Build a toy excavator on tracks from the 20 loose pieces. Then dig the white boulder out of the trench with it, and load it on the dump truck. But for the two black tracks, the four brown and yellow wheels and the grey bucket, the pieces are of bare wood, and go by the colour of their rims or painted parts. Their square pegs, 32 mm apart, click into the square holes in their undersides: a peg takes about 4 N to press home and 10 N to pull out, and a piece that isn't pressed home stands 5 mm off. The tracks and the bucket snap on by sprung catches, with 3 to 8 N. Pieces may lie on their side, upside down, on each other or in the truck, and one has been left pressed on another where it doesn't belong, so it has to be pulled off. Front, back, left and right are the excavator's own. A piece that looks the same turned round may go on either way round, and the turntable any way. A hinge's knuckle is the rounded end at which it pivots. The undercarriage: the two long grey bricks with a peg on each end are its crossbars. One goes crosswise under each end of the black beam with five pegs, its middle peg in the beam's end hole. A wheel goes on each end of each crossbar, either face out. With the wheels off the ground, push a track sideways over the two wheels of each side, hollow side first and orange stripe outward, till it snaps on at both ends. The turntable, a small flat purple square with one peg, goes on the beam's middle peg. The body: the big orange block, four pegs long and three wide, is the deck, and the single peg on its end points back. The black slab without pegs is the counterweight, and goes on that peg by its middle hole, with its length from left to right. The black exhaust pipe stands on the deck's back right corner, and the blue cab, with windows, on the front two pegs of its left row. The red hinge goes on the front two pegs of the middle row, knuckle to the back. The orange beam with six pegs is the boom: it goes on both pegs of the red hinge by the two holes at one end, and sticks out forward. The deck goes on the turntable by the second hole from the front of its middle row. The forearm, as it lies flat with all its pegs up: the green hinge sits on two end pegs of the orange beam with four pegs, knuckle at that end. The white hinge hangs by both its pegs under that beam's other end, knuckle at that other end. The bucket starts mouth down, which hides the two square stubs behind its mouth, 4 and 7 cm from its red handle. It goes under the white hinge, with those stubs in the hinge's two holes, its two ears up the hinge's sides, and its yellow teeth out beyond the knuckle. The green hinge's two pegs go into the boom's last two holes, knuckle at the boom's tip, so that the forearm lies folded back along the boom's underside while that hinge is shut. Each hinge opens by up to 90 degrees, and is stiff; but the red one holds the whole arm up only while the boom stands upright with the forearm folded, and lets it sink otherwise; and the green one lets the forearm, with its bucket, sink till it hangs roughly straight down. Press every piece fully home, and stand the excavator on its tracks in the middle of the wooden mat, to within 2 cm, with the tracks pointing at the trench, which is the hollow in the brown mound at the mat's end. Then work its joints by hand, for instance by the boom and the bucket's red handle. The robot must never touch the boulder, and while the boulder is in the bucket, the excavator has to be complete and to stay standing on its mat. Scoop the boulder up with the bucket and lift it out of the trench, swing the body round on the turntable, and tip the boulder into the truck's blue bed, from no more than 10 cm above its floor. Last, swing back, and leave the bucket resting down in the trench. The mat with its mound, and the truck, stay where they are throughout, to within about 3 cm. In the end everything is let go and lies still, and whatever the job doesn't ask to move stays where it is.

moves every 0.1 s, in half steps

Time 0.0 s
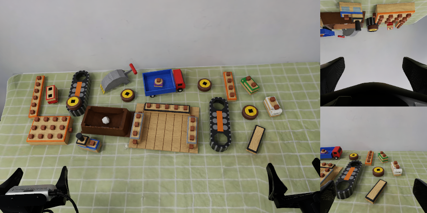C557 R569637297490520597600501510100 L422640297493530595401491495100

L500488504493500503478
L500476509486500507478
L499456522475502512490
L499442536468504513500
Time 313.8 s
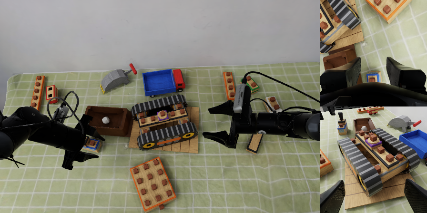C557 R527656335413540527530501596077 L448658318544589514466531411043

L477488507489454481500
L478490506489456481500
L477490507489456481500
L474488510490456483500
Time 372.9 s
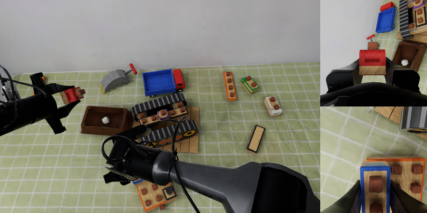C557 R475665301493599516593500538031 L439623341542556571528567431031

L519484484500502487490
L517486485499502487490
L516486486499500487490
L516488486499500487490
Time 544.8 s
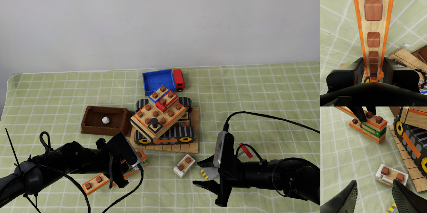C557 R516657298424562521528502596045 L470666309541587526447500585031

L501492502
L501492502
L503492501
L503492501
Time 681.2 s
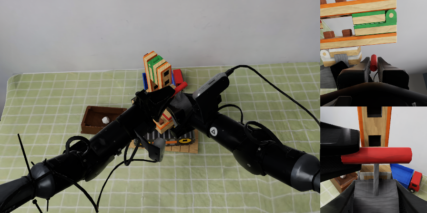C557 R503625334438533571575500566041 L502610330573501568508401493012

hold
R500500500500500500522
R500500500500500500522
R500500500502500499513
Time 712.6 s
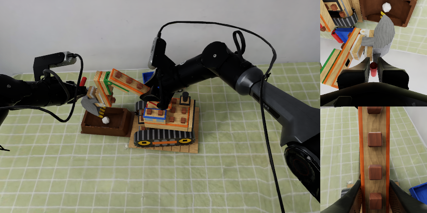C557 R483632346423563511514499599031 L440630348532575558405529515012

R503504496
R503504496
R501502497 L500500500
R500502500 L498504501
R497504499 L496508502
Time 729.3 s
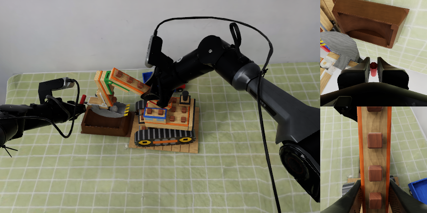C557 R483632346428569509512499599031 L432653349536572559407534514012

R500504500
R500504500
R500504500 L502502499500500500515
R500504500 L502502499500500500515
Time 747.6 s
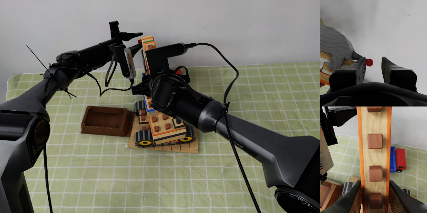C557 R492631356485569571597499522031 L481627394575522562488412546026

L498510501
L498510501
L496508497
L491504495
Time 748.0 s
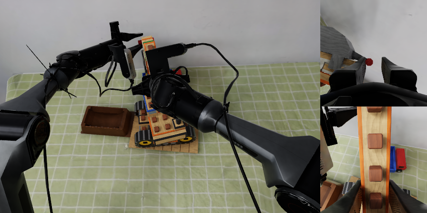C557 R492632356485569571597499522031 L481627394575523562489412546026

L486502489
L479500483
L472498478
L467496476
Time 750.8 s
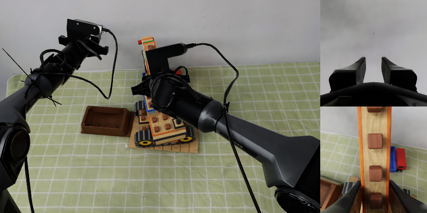C557 R492632356485569571597499522031 L442626401517533593403487522026

L476532487476470467500
L479536483476472467500
L482538480476472467500
L484538479476472467500
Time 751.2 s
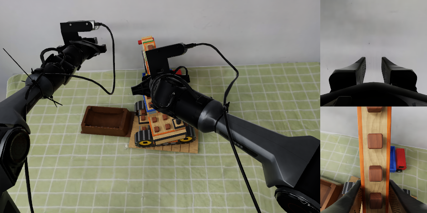C557 R492632356485569571597499522031 L438631399508541591400507506026

L487540477476472467500
L490540474474472468500
L493542470474474468500
L495542469474474468500
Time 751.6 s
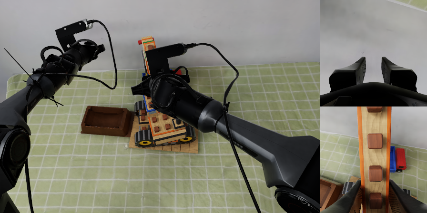C557 R492632356485569571597499522031 L436636396502551586404525488026

L498542468474474468500
L501542464474474468500
L505542463473474466500
L508540461473474466500
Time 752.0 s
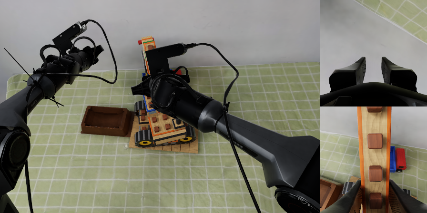C557 R492632356485569571597499522031 L436641391500562579413539469026

L512542459471476467500
L515540456472476469500
L518538454472476469500
L520536453472476469500
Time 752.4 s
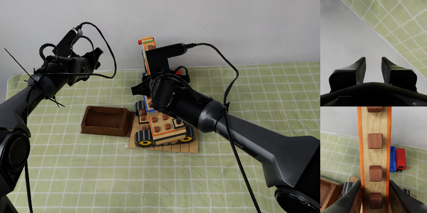C557 R492632356485569571597499522031 L438646385501572570427548451026

L524538451472476469500
L525538451470476468500
L530536446470478468500
L532532445470478468500
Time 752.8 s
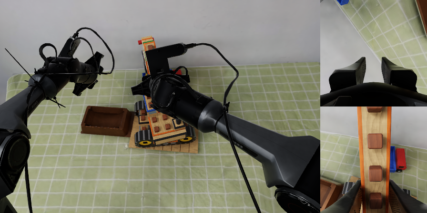C557 R492632356485569571597499522031 L442650378506581559445552435026

L536528446468478469500
L539528442468478469500
L541526441466480470500
L544520442468480469500
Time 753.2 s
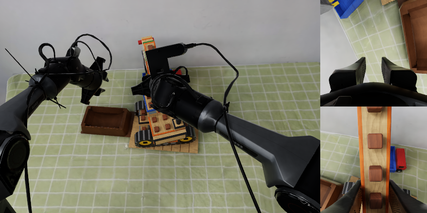C557 R492632356485569571597499522031 L447653370513587547464548420026

L547518440466482470500
L549514440466482470500
L550512437466482470500
L552508436464482470500
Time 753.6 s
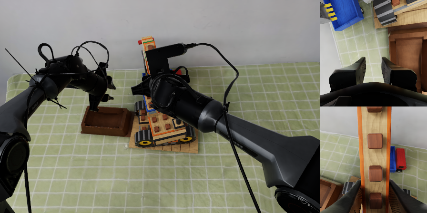C557 R492632356485569571597499523031 L455654362524591534482538410026

L555504434464482470500
L556504432462484471500
L556498432461486469500
L555496433462488471500
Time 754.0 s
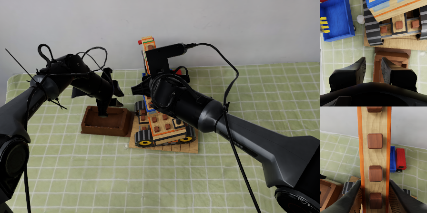C557 R492632356485569571597499523031 L463653354536591521497524403026

L540498448471492480500
L535498453475494483500
L532498456477496484500
L532496459477496484500
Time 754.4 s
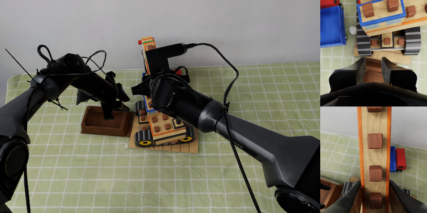C557 R492632356485569571597499523031 L468652349544589513504512401026

L529498462479498488500
L521500468485500492500
L519506475489500494500
L518510478490500493500
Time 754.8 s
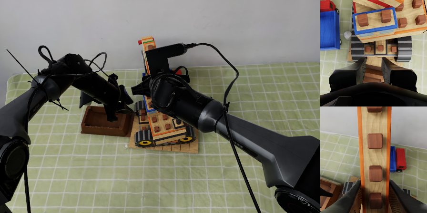C557 R492632356485569571597499523031 L471651346547588509507506400026

L518514478489500494500
L519516480489502496500
L518518483489502496500
L516518482492502497500
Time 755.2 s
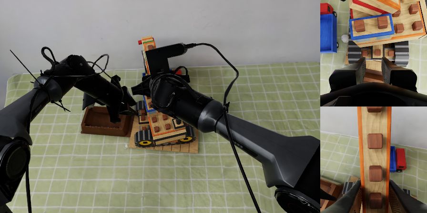C557 R492632356485569570597499523031 L473652345549587507508504400026

L510518484492502497500
L507516486493502499500
L504514489493502499500
L504514489493502499500
L504514489493502499500
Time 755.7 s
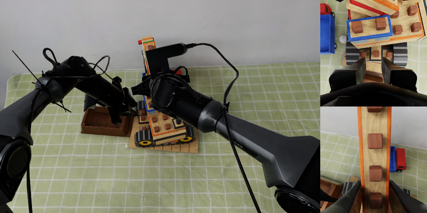C557 R492632356485569570597499522031 L474652345550587506508503400026

L505512491
L503510492
L501506493
L500502496
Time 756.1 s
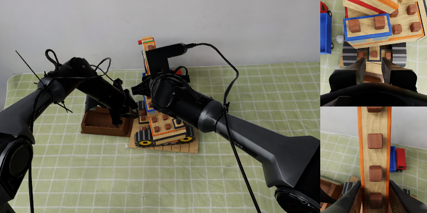C557 R492632356485569570597499522031 L474654344550587504508500400026

hold
hold
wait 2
L503506501503498501500
L505512502
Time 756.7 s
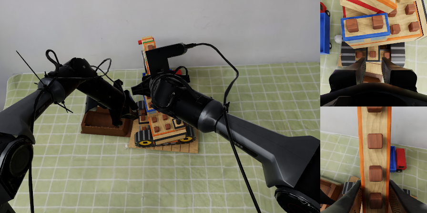C557 R492632356485569570597499522031 L474654343550587503507499400026

L510518502
L512522507
L513524509
L511522508
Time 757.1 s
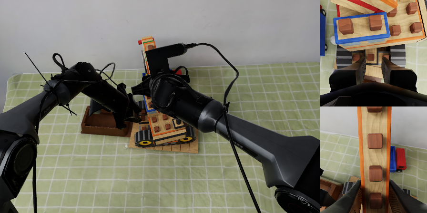C557 R492632356485569570597499523031 L476658342550587502507499400026

L511518508
L508516507
L508516507
L508514507
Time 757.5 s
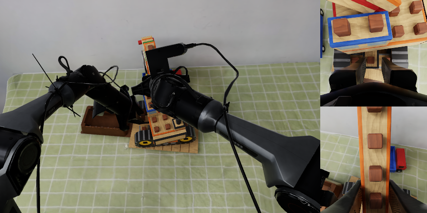C557 R492632356485569570597499523031 L478660342550587503507499400026

L506510508
L503508507
L501506506
L501502506
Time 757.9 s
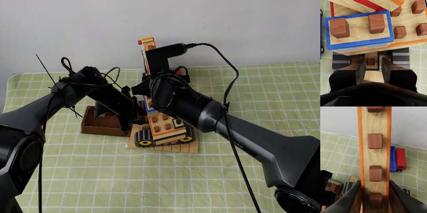C557 R492632356485569570597499523031 L479661343550587503507499400026

L501502506
L501502506
L499502507
L498500505
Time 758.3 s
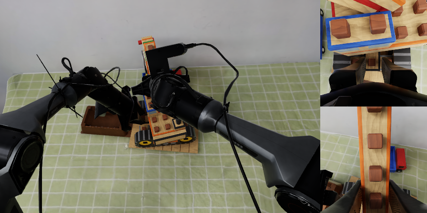C557 R492632356485569570597499523031 L479662343550587504508500400026

hold
hold
L500500500500500500474
L500500500500500500474
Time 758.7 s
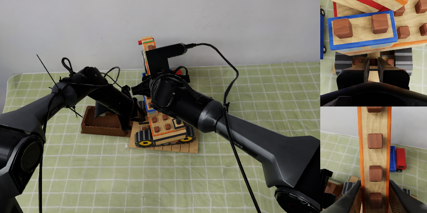C557 R492632356485569570597499522031 L479662344550587504508500400013

L500500500500500500488
L500500500500500500488
L500500500500500500488
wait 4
R500500500501502502500 L500500500500502500490
R500500500501504502500 L501500502500504500490
R503500501501508502500 L500498504500508500490
R505500502500512500500 L500496509502512499490
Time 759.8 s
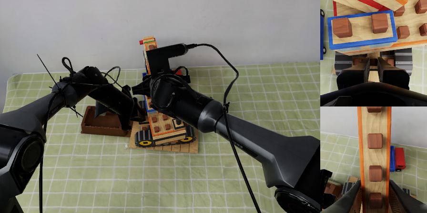C557 R493632356486569571598499520031 L479662344550587503506500400013

R506500504500514500500 L499496512500518500490
R504498505500516500500 L498498514500522500490
R502498504503516501500 L498498514500522500490
R502498504503516501500 L498498514501522502490
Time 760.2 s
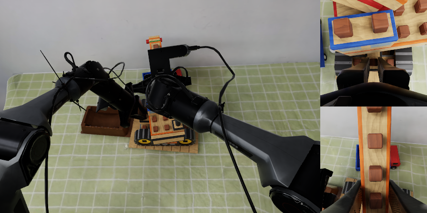C557 R495632356493570571599499511031 L480662345551586498495500400013

R501498502503514501500 L497498512501520502490
R499498503503514501500 L496498511501518502490
R497498504503510501500 L495498509501514502490
R496498502503508501500 L494498507501512502490
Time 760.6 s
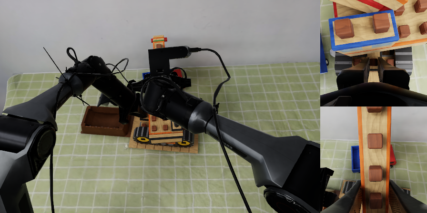C557 R495632356498570572600498505031 L480662347550586494487500401013

R495498503 L494498505501508502490
R495498503 L493498503
R493498503 L495498503
R493500503 L495498503
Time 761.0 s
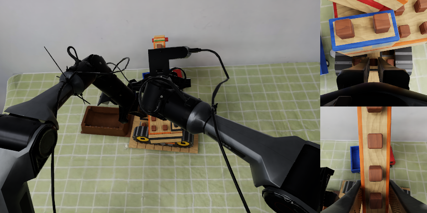C557 R496632356499569572600498503031 L480662347550586492484500401013

R495500503 L495498503
R495498503 L494498501
R495498503 L496500500
R496500502 L496500500
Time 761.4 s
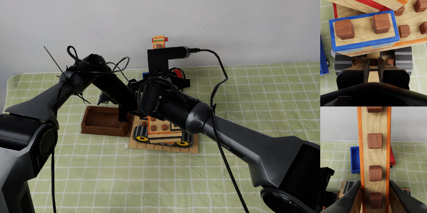C557 R495632357500569572600498503031 L480662347550586492484500401013

hold
hold
hold
L498498501500500500514
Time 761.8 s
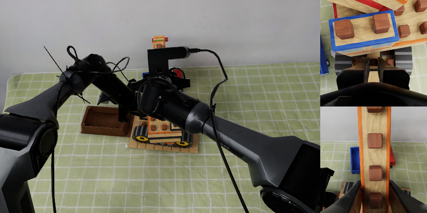C557 R495632357500569573600498502031 L480662347550586492484500401014

L498498501500500500512
L500498500500500500508
L504498500
L506498499
L506498499
L503494501
L500490500
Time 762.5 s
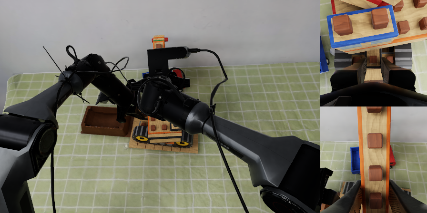C557 R495632357500569573600498502031 L479662347549587492483500402024

L495482503502498499500
L490476502504496498500
L485466505508494498500
L480460505511492499500
